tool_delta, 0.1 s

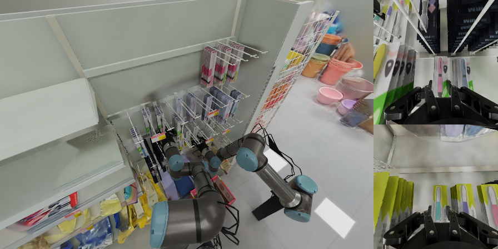R 71 1014 770, -45 17 88, -89 0 -46, 44. L -157 748 638, -35 17 92, -93 1 -36, 44. Camera 1690, 0 74 67, 100 0 0

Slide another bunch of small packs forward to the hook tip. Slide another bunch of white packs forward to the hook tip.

R500499484500500500475 L500499485500500500476
